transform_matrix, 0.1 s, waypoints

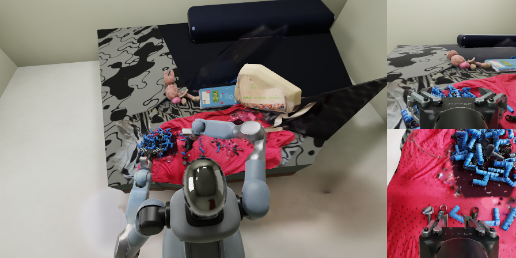R 514 61 58, -2 34 -94, 100 4 0, 35. L 545 271 157, 95 -15 -26, -16 -99 1, 103. Camera -170 37 1365, 55 -3 -84, -9 -100 -2
right matrix: -0.039 0.999 -0.019 0.514 0.939 0.043 0.341 0.061 0.342 -0.004 -0.940 0.058; gripper: 0.035
left matrix: 0.261 -0.156 0.953 0.545 -0.034 -0.988 -0.152 0.271 0.965 0.008 -0.263 0.157; gripper: 0.103

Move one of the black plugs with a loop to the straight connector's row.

right matrix: 0.042 0.999 0.009 0.535 0.939 -0.042 0.342 0.059 0.342 -0.006 -0.940 0.057; gripper: 0.036
left matrix: 0.261 -0.156 0.953 0.546 -0.034 -0.988 -0.153 0.270 0.965 0.008 -0.263 0.158
